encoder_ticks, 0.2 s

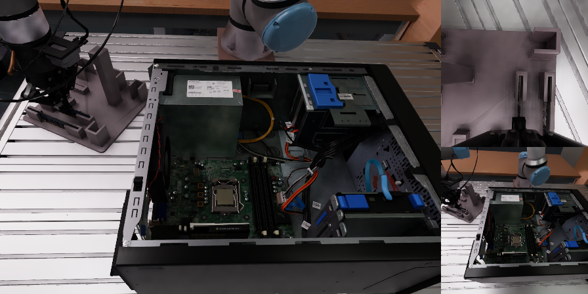R joints 17 -74 119 -134 -89 42, 273 -427 34, 0 0 -100, 90 -44 0, 3. Camera 742 -130 493, -61 6 -79, 4 100 5
2242,1209,3407,521,1033,2527,3

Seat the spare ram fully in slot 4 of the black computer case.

2242,1209,3405,522,1033,2527,0
